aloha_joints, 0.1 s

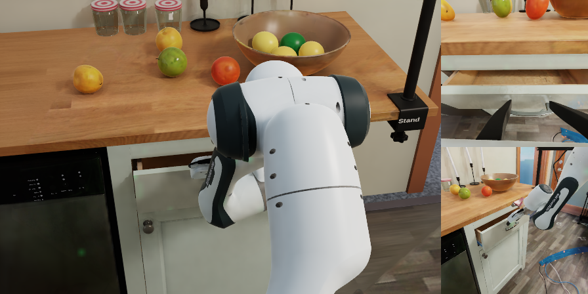R joints -3 48 -3 -105 -17 194 61, 759 -40 -97, 63 -2 -77, -3 -100 0, 80. Camera -329 197 758, 81 -16 -57, -19 -98 0
[-0.060, 0.840, -0.050, -1.841, -0.300, 3.393, 1.059, 1.00]

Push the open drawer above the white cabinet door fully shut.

[-0.057, 0.927, -0.051, -1.700, -0.276, 3.393, 1.054, 1.00]
